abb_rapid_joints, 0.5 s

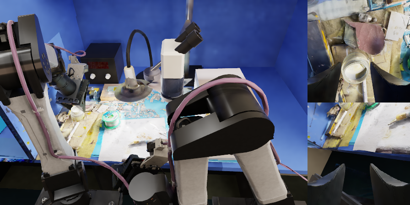R joints 98 117 23 80 64 52, 92 132 44, 83 54 -11, 37 -68 -63, 40. L joints 23 96 57 -26 14 28, 335 343 48, 49 -6 -87, -14 -99 -1, 47. Camera -246 -7 557, 77 9 -63, 8 -100 -4
T_ROB_R: MoveAbsJ [97.7,117.1,23.0,80.1,64.1,52.2], vmax, fine, tool0;
T_ROB_R: g_MoveTo 40.4;
T_ROB_L: MoveAbsJ [23.0,95.5,57.3,-25.8,14.4,27.8], vmax, fine, tool0;
T_ROB_L: g_MoveTo 46.9;

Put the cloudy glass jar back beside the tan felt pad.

T_ROB_R: g_MoveTo 40.2;
T_ROB_L: MoveAbsJ [22.8,95.3,56.9,-26.3,15.1,27.6], vmax, fine, tool0;
T_ROB_L: g_MoveTo 39.9;
